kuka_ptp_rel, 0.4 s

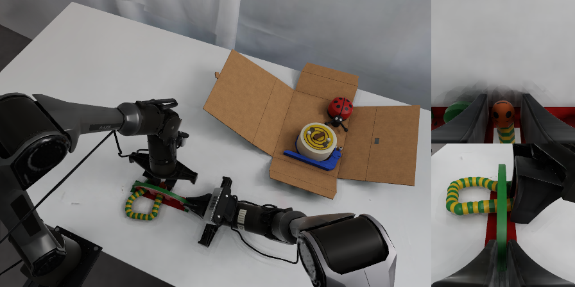R joints 23 131 -51 -60 -62 14, 219 103 20, -7 94 -35, 100 7 1, 8. L joints -13 109 -56 -8 56 -20, 238 183 14, -25 -2 -97, 7 -100 0, 28. Camera 26 -50 732, 45 20 -87, 41 -91 0

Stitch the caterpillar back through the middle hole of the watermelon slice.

R: GRIP(0.0)
L: PTP_REL {A1 0.15, A2 -0.05, A3 0.07, A4 0.04, A5 -0.02, A6 0.12}
L: GRIP(29.2)
